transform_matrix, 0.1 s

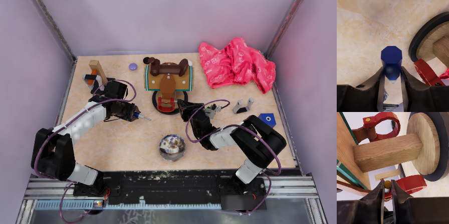R 353 -61 124, 95 22 -23, -24 3 -97, 11. L 307 147 95, 38 -18 -91, 83 -37 42, 22. Camera -161 -26 951, 49 2 -87, 0 -100 -3
right matrix: 0.209 -0.244 0.947 0.353 -0.974 0.030 0.223 -0.061 -0.083 -0.969 -0.231 0.124; gripper: 0.011
left matrix: 0.414 0.827 0.381 0.307 0.910 -0.374 -0.177 0.147 -0.004 0.420 -0.907 0.095; gripper: 0.022

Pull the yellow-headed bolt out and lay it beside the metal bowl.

right matrix: 0.217 -0.252 0.943 0.351 -0.973 0.022 0.230 -0.059 -0.079 -0.967 -0.241 0.122; gripper: 0.000
left matrix: 0.460 0.887 -0.046 0.282 0.872 -0.461 -0.167 0.153 -0.170 0.037 -0.985 0.050; gripper: 0.009
